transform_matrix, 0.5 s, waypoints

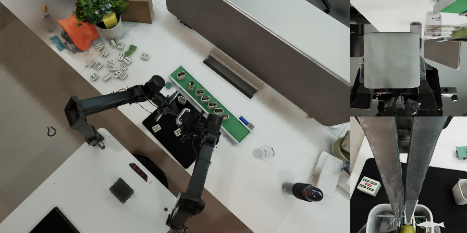R 377 -6 175, -8 79 -61, 99 11 1, 46. L 379 14 214, 11 -94 -34, 99 12 -1, 0. Camera 208 -118 1071, 18 16 -97, 68 -74 0
right matrix: -0.077 0.994 -0.080 0.377 0.609 0.110 0.785 -0.006 0.789 0.012 -0.614 0.175; gripper: 0.046
left matrix: -0.049 0.993 0.107 0.379 0.334 0.117 -0.935 0.014 -0.941 -0.010 -0.338 0.214; gripper: 0.000

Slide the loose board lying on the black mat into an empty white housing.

right matrix: -0.158 0.980 -0.117 0.377 0.736 0.196 0.648 -0.011 0.658 0.016 -0.753 0.173; gripper: 0.035
left matrix: -0.119 0.982 0.148 0.375 0.607 0.189 -0.772 0.015 -0.786 -0.002 -0.619 0.211
